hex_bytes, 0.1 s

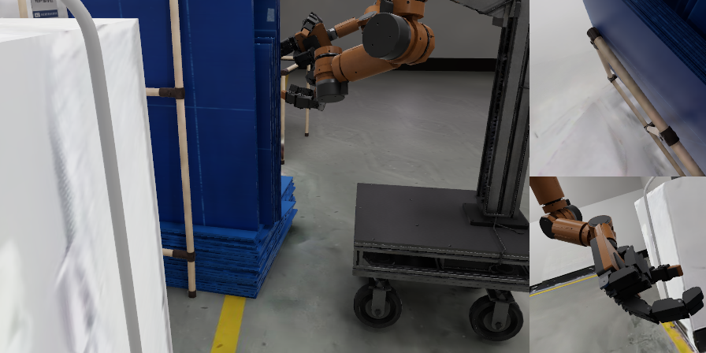R 116 195 1937, -24 8 -97, 49 -85 -19, 150, tips -93 -46 167, -183 -206 117, -160 -230 112, -38 -91 43, -19 -109 35. L 77 311 1689, -97 0 24, 23 -11 97, 91, tips -97 66 156, -133 161 152, -109 181 149, -37 91 43, -18 109 35. Base. Camera 1162, 0 34 94, 100 0 0

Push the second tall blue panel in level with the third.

8107FB7C680080080000E8008008008008008008008008008008008008008008008047C77C98008008001F38017C182674B8AF78B74C8BA789800800800800800800800800800
